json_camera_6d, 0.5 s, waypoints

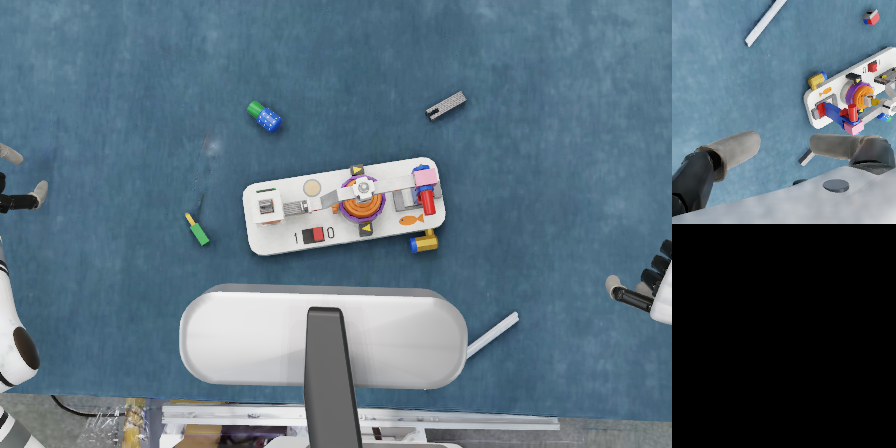R 347 74 829, -42 4 91, -89 -22 -41, 35, tips -2 91 128, -16 122 152, -14 79 81, -30 80 71, -46 83 61. L -407 -67 930, 50 -35 79, -68 -72 11, 40, tips 1 87 129, 20 124 149, 18 80 82, 34 81 71, 54 79 71. Camera 1120, 0 -15 -99
{"right": {"position": [0.347, 0.074, 0.829], "rotation": [-0.180, 0.976, -0.123, -0.888, -0.215, -0.407], "gripper": 0.035, "thumb": [-0.002, 0.091, 0.128], "index": [-0.016, 0.122, 0.152], "middle": [-0.014, 0.079, 0.081], "ring": [-0.030, 0.080, 0.071], "little": [-0.046, 0.083, 0.061]}, "left": {"position": [-0.407, -0.067, 0.930], "rotation": [-0.532, 0.599, 0.599, -0.685, -0.720, 0.112], "gripper": 0.040, "thumb": [0.001, 0.087, 0.129], "index": [0.020, 0.124, 0.149], "middle": [0.018, 0.080, 0.082], "ring": [0.034, 0.081, 0.071], "little": [0.054, 0.079, 0.071]}}

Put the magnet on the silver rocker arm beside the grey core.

{"right": {"position": [0.347, 0.074, 0.829], "rotation": [-0.181, 0.976, -0.122, -0.887, -0.215, -0.408], "gripper": 0.040, "thumb": [-0.002, 0.092, 0.128], "index": [-0.016, 0.121, 0.152], "middle": [-0.014, 0.079, 0.081], "ring": [-0.030, 0.080, 0.071], "little": [-0.046, 0.083, 0.061]}, "left": {"position": [-0.311, 0.003, 1.014], "rotation": [-0.813, 0.406, 0.417, -0.295, -0.905, 0.307], "gripper": 0.045, "thumb": [0.000, 0.088, 0.128], "index": [0.020, 0.124, 0.149], "middle": [0.018, 0.080, 0.082], "ring": [0.034, 0.081, 0.071], "little": [0.054, 0.079, 0.071]}}
